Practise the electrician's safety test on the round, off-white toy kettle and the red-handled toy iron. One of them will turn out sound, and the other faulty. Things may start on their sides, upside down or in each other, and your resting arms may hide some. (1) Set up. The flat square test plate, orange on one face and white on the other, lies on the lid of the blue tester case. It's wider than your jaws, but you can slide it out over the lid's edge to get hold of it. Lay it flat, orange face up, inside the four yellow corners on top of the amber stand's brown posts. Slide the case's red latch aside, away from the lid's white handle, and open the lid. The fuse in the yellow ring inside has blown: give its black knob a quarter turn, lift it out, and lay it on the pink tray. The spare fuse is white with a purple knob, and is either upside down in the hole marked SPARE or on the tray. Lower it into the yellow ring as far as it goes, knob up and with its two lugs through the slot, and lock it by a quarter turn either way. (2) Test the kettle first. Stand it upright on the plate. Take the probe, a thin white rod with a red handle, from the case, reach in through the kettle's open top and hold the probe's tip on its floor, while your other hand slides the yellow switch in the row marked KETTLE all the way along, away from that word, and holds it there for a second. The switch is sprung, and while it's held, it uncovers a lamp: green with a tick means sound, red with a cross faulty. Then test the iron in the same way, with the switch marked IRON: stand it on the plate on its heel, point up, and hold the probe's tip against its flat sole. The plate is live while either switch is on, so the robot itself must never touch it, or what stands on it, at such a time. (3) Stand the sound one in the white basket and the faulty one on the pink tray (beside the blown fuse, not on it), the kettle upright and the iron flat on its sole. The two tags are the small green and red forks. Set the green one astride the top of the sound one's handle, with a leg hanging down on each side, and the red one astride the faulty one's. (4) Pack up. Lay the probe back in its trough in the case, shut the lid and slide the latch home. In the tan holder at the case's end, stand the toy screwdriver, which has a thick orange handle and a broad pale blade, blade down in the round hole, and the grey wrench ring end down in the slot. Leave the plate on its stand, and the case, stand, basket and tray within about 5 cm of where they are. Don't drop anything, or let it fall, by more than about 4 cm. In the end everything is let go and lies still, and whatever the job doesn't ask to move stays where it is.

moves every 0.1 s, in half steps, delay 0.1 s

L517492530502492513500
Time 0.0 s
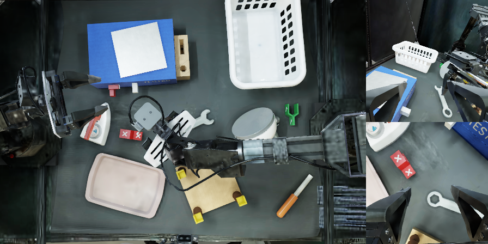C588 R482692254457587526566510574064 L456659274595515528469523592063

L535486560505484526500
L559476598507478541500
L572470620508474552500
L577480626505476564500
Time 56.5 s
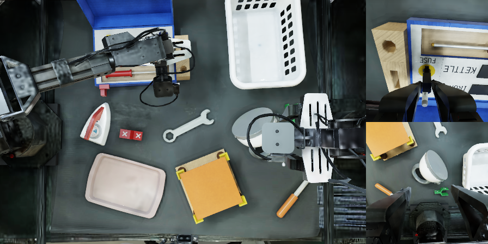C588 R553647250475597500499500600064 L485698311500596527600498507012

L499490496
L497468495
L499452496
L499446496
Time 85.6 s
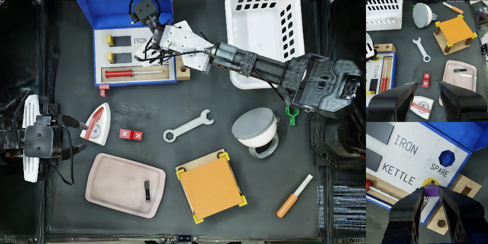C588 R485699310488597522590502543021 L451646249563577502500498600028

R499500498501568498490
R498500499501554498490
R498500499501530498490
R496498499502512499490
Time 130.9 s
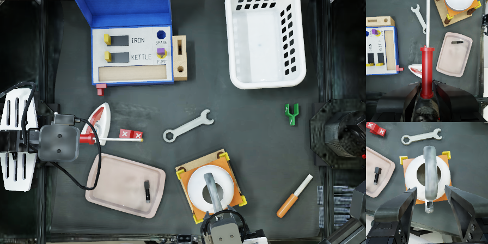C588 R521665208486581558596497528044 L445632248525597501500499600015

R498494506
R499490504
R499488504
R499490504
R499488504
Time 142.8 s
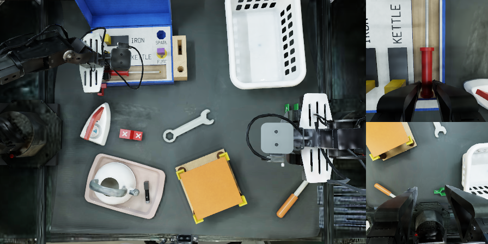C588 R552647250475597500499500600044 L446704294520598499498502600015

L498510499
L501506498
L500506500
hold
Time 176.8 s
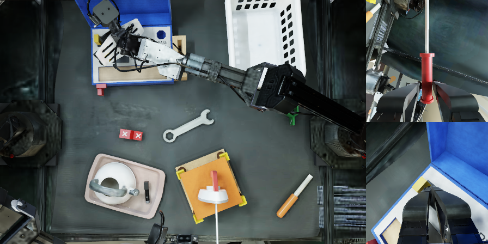C588 R441701319433565536564527572000 L522654178597490522517592466015

R552490508
R551488525
R543478531501506498500
R537466540501508498500
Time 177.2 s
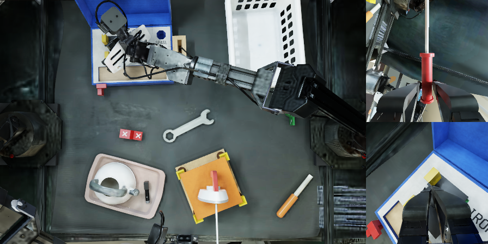C588 R446701314431564534562528573000 L522654178597490522517592466015

R530440542501508498500
R527422543501508498500
R540412522502504492500
R548398499503500488500
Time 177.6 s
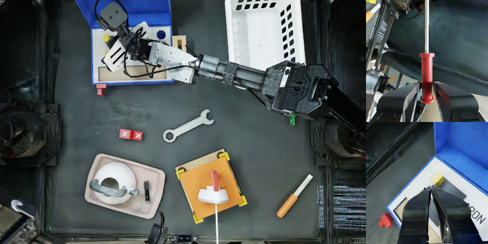C588 R448691313432565533562528573000 L522654178597490522517592466015

R565394469503494482500
R579406448502488478500
R594418439501486473500 L501486469
R602428440501486473500 L500478435
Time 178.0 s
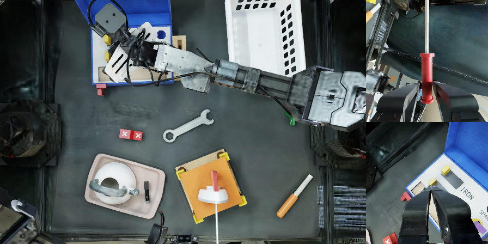C588 R456671300434570529557521580000 L522653178597490522517592466015

R613440445501486473500 L502466421
R618448444501486473500 L499462416500506500490
R625458446500486471500 L513442439506514502490
R630466445500484471500 L531424463512518503490
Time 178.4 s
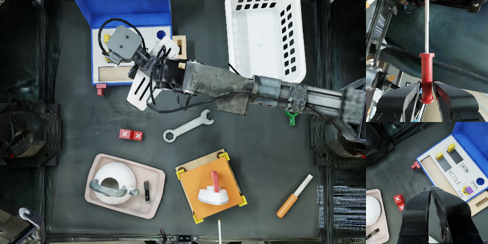C588 R476655281441578520546512588000 L524647166597491521516593468015

R633474450500484471500 L549394495520524502490
R636482453500482471500 L559360525523526498490
R639492456501482469500 L558340558529526492490
R641498457502482471500 L547338568534526489490
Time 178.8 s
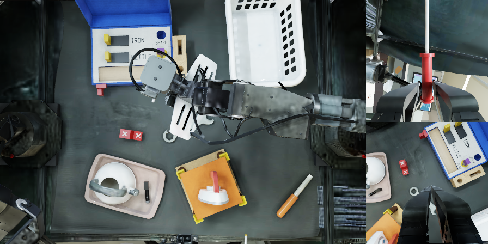C588 R495647269448584513534507594000 L533635167599492506509598480015

R644506460500480471500 L529344579545526488490
R646512462501480469500 L516356583551528489490
R648520469501480469500 L499372599559526490490
R647526471501480467500 L485392610565526491490
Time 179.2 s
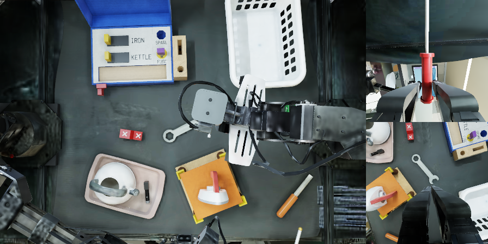C588 R523643256458591505516502599000 L541609184598488486513598512015

R642530476502480470500 L468422620572524496490
R637536481501480469500 L456444625575522499490
R607536491501486473500 L441478627576518505490
R581538500501490475500 L433504625576516509490
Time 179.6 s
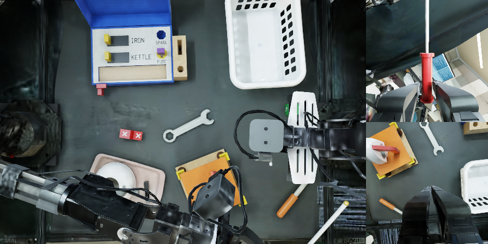C588 R545643249466594500502500600000 L537599205596496472518586548015

R543534508502498480500 L428530621572512516490
R517530513501504484500 L423544615565510519490
R502528515502506486500 L421562609557508525490
R499528516502506486500 L422570605553508527490
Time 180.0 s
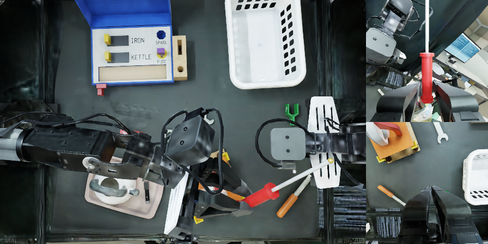C588 R553644248469595499496500600000 L525604228593518468515559579015

R499528518502506486500 L418574597548506530490
R499528518502508486500 L419580595543504531490
R499522518501508488500 L415584592538504534490
R501514513500504492500 L414586590533502536490
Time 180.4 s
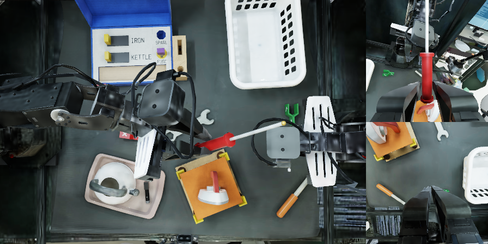C588 R553646248473596499497500600000 L511617247587543476509534594015

R498506506 L411590585529502537490
L408590582526500539490
L407592578522500540490
L406594573520500541490
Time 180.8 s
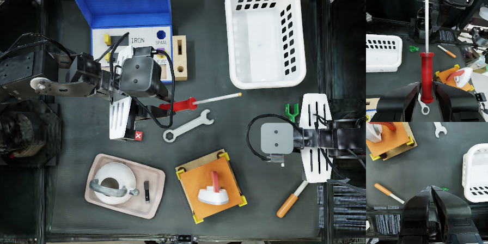C588 R552647250475597500499500600000 L492634266573568488503514599015

L403594570516498540490
L402596568513496541490
L401600561509496542490
L401602557507498541490
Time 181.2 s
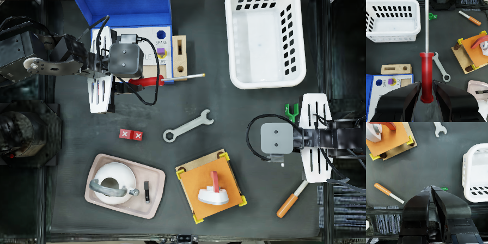C588 R552647250476597500499500600000 L477649279557582497500504600015

L402608551505498541490
L406612546503496540490
L414622540499496539490
L422632534496498536490
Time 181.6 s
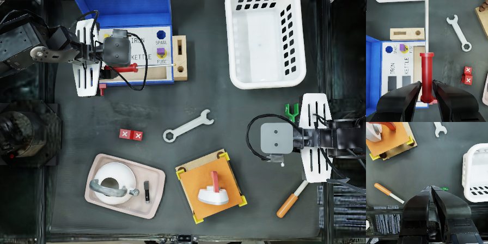C588 R552647250476597500499500600000 L459666289535594503498498600015

L441640525494498529490
L456640517493498523490
L474624505494500515490
L486604498495500509490
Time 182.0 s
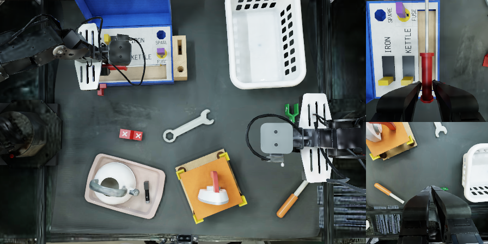C588 R552647250476597500499500600000 L449691295519598502497498600015

L494564492496500505490
L496534491
L499516489
L499514489
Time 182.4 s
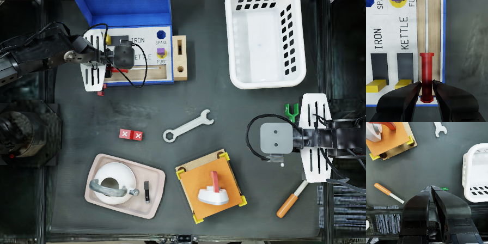C588 R552647250476597500499500600000 L448698296518598503498497600015

L499514489495498503490
L501510490
L500504492
L502502494
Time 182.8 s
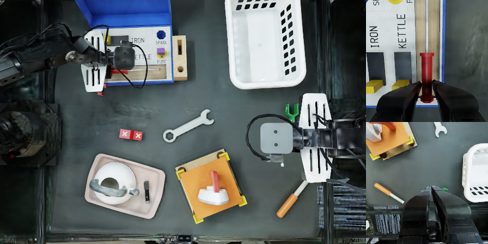C588 R552647250476597500499500600000 L447699295517599501497499600015

L501502496
hold
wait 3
L498512501499504498490
L495524503498506493490
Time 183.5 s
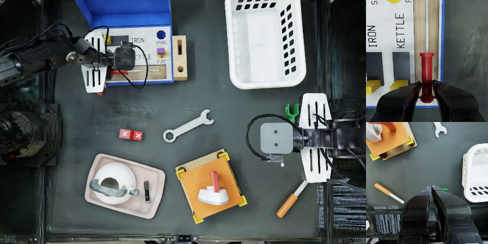C588 R552647250476597500499500600000 L448700294517599501497500600015

L496528507500504494490
L495526509
L496520507
L496518505
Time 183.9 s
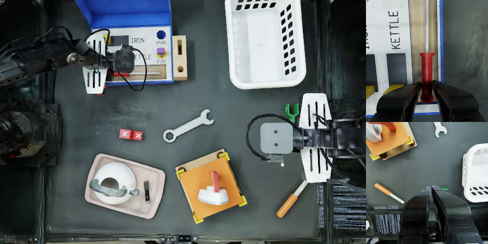C588 R552647250476597500499500600000 L448704294519598500500500600015

L496510505
L496506505
L496504505
L496502505
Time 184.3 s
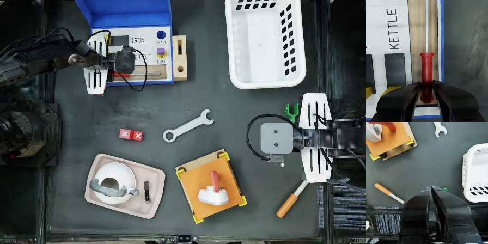C588 R552647250475597500499500600000 L448705294520598500499500600015

L496504505
L496504505
L496504505
L496504505
L496504505
L496502507
L496502505
L496502505
L496502507
R502500501500502500536 L496502505499500502514
R500500500500500500536 L496502505500500500506
R502500501500500500526 L496502505
R502502501500502500507
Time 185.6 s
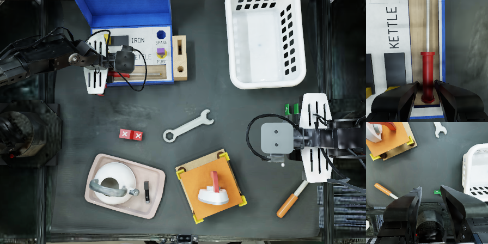C588 R552647250475597500499500600032 L447706294520598499500501600022

hold
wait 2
R495520488493482488500 L493468502
R490538478488462478500 L487436502
R480556467475440472500 L488404499502498499500
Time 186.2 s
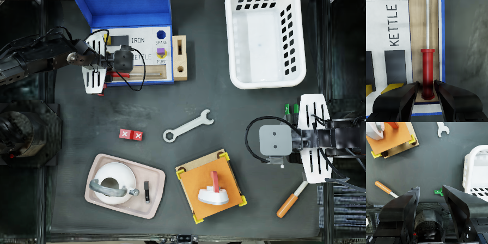C588 R552649248479598496492502600036 L446704294519598499500501600021

R474562459465428469500 L491388495
R471560456453426476500 L497370474504488495500
R467556455442426484500 L501354452504478495500
R461548460433430495500 L509348432504474493500
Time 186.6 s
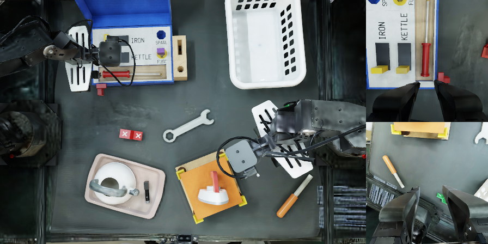C588 R548661242504596471451527583036 L443685292519598500493501600021

R458542463426436504500 L513350418504474493500
R451532467422444519500 L515358419504474493500
R447528475417452528500 L514366421506476493500
R442522484418464541500 L511394439506482493500
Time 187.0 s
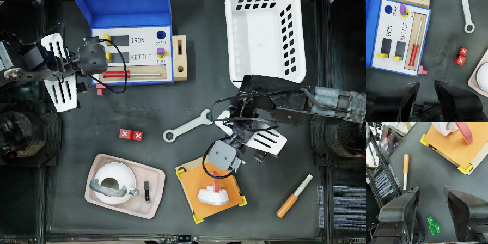C588 R539671236520571433421552531036 L444658277521597506471500596021

R438518491417472549500 L509418453504488495500
R434516500421486559500 L507452475503494497500
R432514504424494562500 L508476488
R439512503437504559500 L506488493
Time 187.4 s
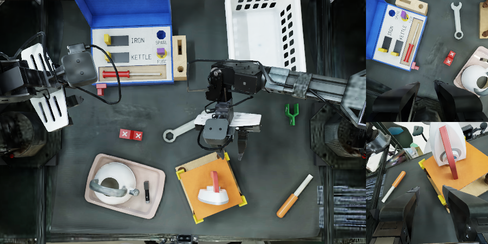C588 R529677235514542410406533501036 L445649272522597509466499594021

R446510501447508554500 L507490496
R462504487464510538500 L507490498
R476498476476508524500 L507492496
R489494480488504513500 L505494497
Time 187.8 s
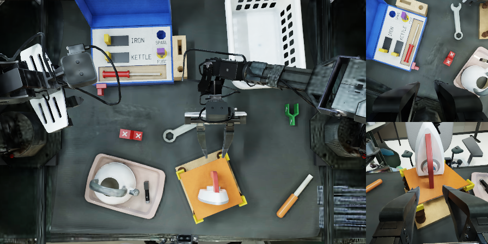C588 R520680235501518402400504500036 L445648271523597509466499594021

R498492485493500504500 L502496499
R503490488
R505488491
R507490491
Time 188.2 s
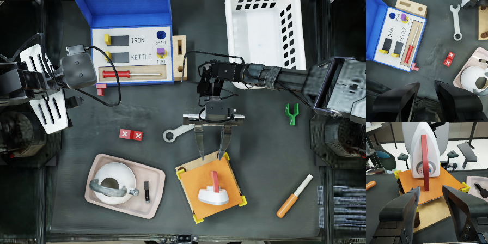C588 R518681234499515401400501501036 L446647271523597510466499594021

R507490491
R504488493
R503490497
R503492497
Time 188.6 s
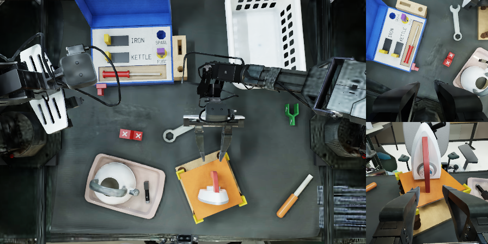C588 R519680233500513401400502500036 L446647271523597510466499594021

R502494499
R500496500
hold
hold
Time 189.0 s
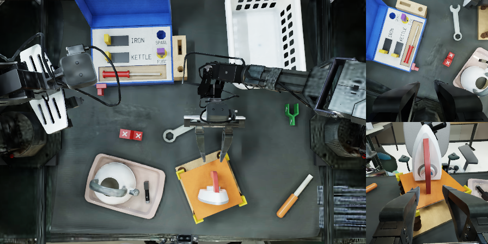C588 R519680233500513401400501500036 L446647271523597510466499594021

hold
R501500488
R503498476501498502500
R503502461
R503508453
R502508457
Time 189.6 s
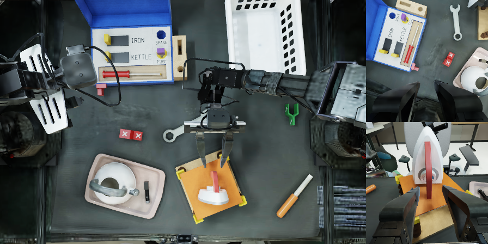C588 R519680227501514401400500499036 L446647271523597510466499594021

R500508463
R500504479
R500504494
hold
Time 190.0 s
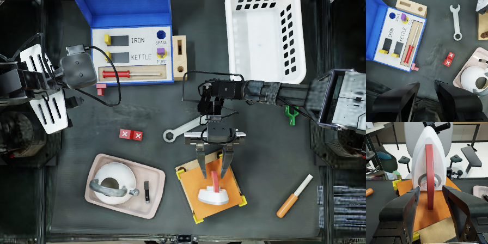C588 R519680223501514401400500499036 L446647271523597510466499594021

hold
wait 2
R499502502501502498464
R500502500501500498464
R500502500500500500479
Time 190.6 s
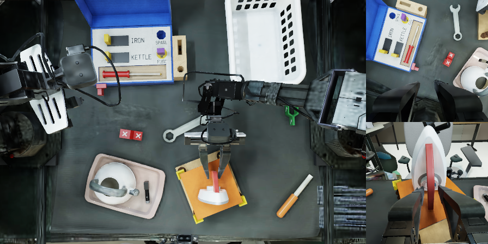C588 R519681222501514401400500499010 L446647271523597510466499594021

R499500502500500500491
R500502500501500498491
R500500500500500500491
R500470500
R500440500
R506408508505498504491
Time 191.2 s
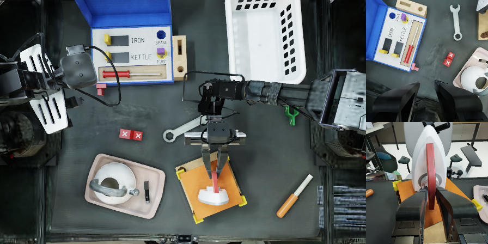C588 R520677222501514401400501499010 L446647271523597510466499594021

R512390518512496510491
R521396541527492516491
R530412563541492518491
R537442598561496519491
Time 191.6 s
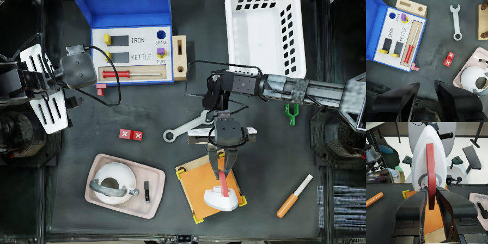C588 R523662226504525403400497495010 L446647271523597510466499594021

R542460622575498521491
R542480645582504517491
R539490657584510513491
R535498662580514510491
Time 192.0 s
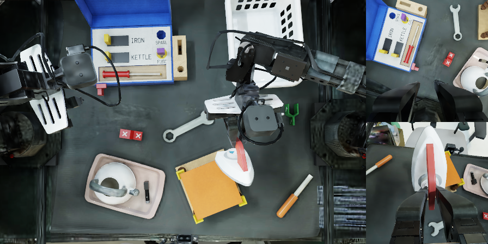C588 R531656248500564423401489490010 L446647271523597510466499594021

R535500664577516507491
R536500664575514507491
R540498665572514504491
R545498665570512501491
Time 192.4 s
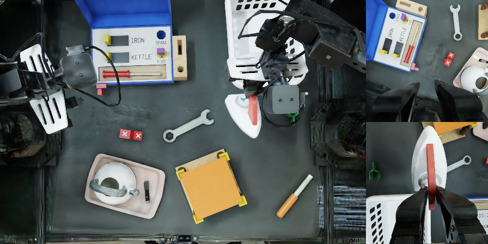C588 R538657275492592461401489493010 L446647271523597510466499594021

R547498663567512498491
R553504658566508494491
R557512658563506489491
R548532632551502488491
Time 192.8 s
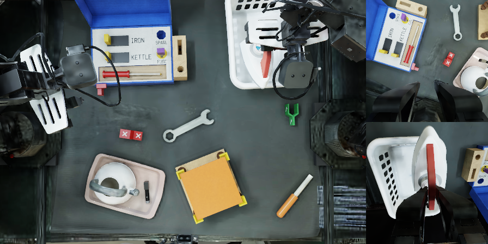C588 R547656303492600500400492495010 L446647271523597510466499594021

R540546609541500489491
R523562571527498493491
R512572545514498494491
R506580524507498496491
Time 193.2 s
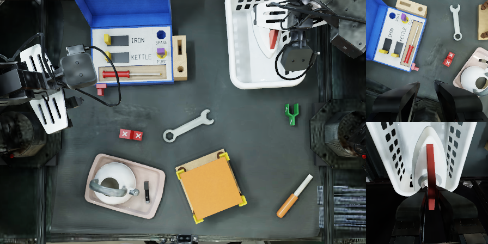C588 R553665319496597523400497495010 L446647271523597510466499594021

R502588515
R499592510
R499596510
R500592508
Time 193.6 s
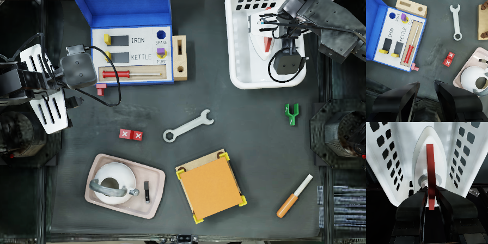C588 R554680320497597524400498494010 L446647271523597510466499594021

R500588508
R500558508
R500530506
R500514506
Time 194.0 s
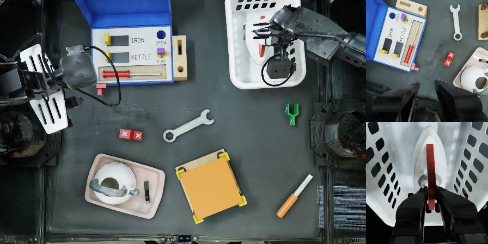C588 R554690320497597524400498494010 L446647271523597510466499594021

R500512506
R501508504
R499502504
hold
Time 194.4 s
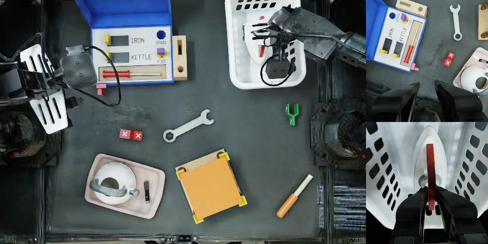C588 R554691321498597524400499494010 L446647271523597510466499594021

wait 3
R500512500504502501491
R502524499506504500491
R502532494
R500532492
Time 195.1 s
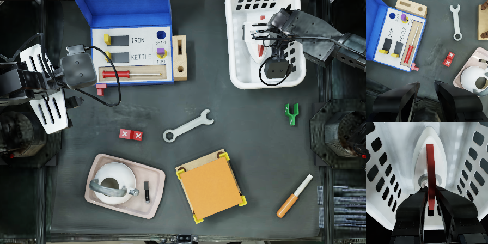C588 R554694322498596527400499497010 L446647271523597510466499594021

R498528491
R498526491
R498516493
R500510492
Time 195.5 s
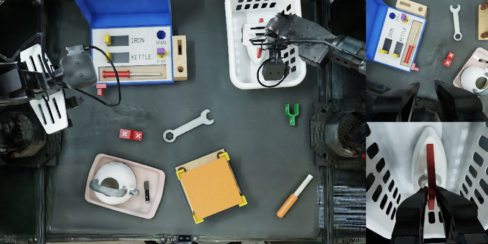C588 R554697322498596527400499497010 L446647271523597510466499594021

R500506492
R500506492
R498506493
R500506492
R500506492
R498504491
